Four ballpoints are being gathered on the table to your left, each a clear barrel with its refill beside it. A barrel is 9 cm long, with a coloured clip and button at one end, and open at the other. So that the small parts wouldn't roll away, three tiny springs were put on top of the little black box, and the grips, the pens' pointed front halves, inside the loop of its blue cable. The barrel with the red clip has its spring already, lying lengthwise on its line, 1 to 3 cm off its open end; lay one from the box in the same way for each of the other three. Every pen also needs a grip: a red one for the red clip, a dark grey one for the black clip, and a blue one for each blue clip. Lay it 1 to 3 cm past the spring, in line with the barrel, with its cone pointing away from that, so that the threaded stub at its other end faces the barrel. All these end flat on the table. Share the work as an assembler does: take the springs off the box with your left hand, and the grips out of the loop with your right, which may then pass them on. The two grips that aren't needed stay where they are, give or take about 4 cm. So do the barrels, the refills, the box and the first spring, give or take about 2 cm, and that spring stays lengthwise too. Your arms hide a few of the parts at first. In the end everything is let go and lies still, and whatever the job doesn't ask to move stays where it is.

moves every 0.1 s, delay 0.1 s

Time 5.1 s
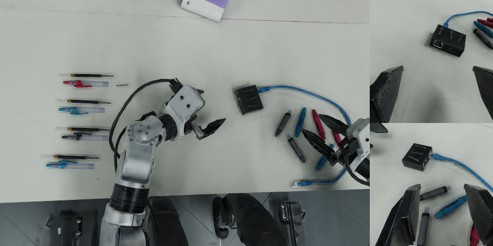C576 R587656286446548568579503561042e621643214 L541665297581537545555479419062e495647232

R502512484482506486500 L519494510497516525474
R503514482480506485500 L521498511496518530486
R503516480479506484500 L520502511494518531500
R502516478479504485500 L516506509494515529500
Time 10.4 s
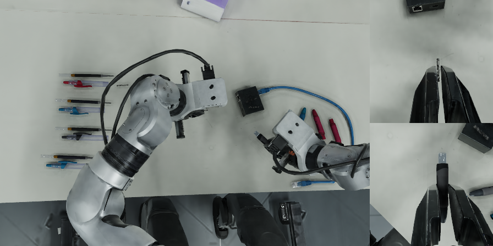C576 R567662277463587534568500574010e623607250 L533663292559580509515500401004e486628248

R500499502
hold
hold
hold
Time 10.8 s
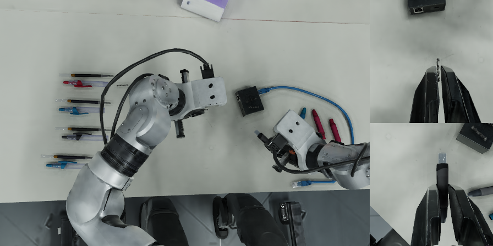C576 R567662277463587534568500573010e623607250 L533662292560580509516499401004e486628248

hold
R494499500501497502491 L493500496
R489499500502495504491 L487500492500501500497
R475499501504490509491 L471500483501503500497
R465499502506486513491 L461498476502506500497
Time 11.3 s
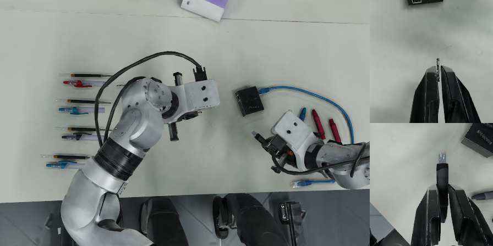C576 R564662277459585533565502576010e622608251 L529663290559580508516498401004e484628245

R455499504508482514491 L450496471502507500497
R452498506509481513491 L448493469503508498497
R449498505509480509491 L444495469503507498497
R452500504508481505491 L443497470503507498497e487478471
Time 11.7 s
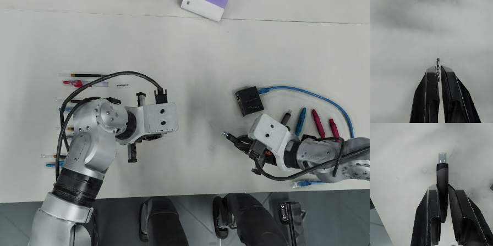C576 R549662278440575528546504589010e617613255 L510665278559581503510496401004e476623233

R453501503506482500491 L450499476504507498497e492482482
R454501505505483497491e456505518 L457501479503506499497
R454502504503484493491e448499517 L474504485501503498497
R455501506502485490491 L483503490
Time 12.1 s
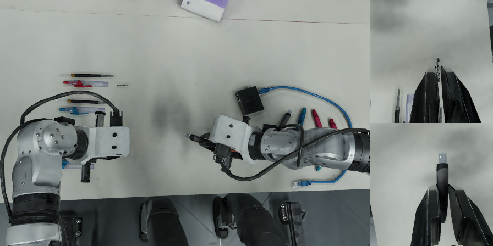C576 R531663278434573516523500597010e602615262 L494665270561580500502498400004e472619226

R457500508500486486491 L492500497
R461504508498487483491 L496501497e498491501
R472512507497491485491 L498501498e498489502
R482517509498495488491 L499501498
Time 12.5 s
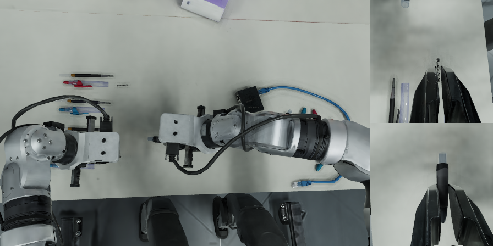C576 R513662278444583502502499600010e580611265 L491665268561579500501499400004e472618226

R495523510499499493491 L500502498
R499524509501500496491 L498501499
R503520508 L498501499
R502516504
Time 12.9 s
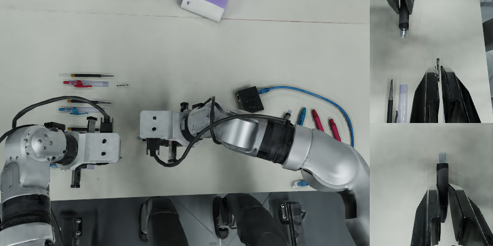C576 R510669280450587499500502600010e568612261 L491665268561579500501499400004e472616226

R502509503 Le499493502
R502505502 Le499494502
R501503501
R501503501
